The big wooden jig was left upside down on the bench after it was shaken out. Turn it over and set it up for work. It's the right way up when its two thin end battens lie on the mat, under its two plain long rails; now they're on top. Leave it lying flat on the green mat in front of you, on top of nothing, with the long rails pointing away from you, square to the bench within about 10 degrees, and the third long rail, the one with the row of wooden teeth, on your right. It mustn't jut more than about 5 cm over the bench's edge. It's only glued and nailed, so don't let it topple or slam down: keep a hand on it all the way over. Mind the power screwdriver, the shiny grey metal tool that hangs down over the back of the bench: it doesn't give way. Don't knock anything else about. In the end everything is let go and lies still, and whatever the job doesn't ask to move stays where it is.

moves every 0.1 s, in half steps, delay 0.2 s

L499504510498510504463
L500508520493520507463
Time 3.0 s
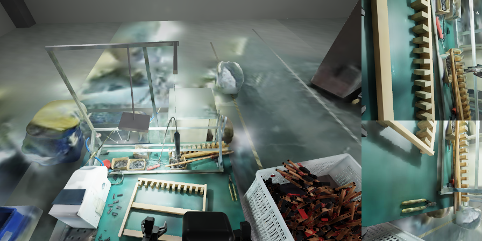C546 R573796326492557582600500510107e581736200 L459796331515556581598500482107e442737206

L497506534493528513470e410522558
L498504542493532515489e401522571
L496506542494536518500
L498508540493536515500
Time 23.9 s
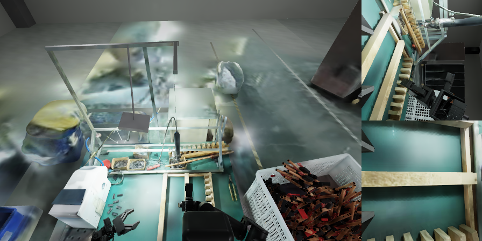C546 R506800352499592539600502497079e584753295 L432783332581515557557500418069e403732233

hold
hold
hold
hold
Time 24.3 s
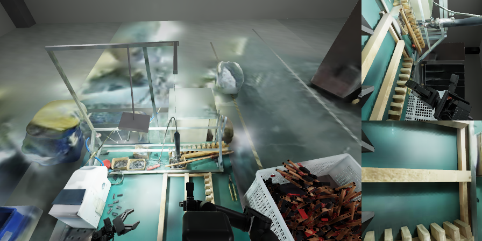C546 R508797352500591541600500499079e589746303 L432783332581515557557500418069e403732233

hold
hold
hold
hold
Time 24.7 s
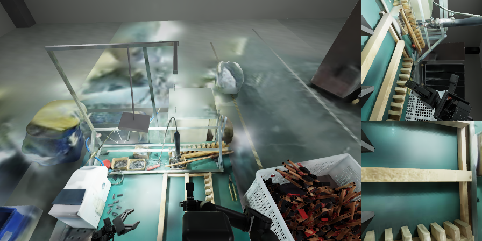C546 R508797352500591541600500499079e589746303 L432783332581515557557500418069e403732233

hold
hold
hold
hold
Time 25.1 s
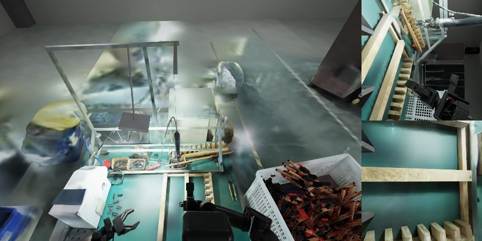C546 R508797352501591541600500499079e589746303 L432783332581515557557500418069e403732233

hold
hold
hold
hold
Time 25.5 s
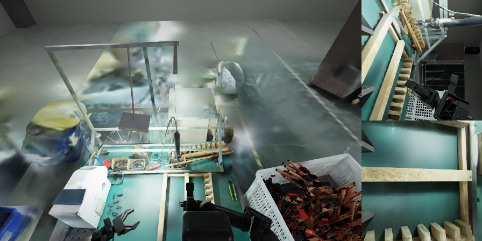C546 R508797352501591541600500499079e590746303 L432783332581515557557500418069e403732233

done
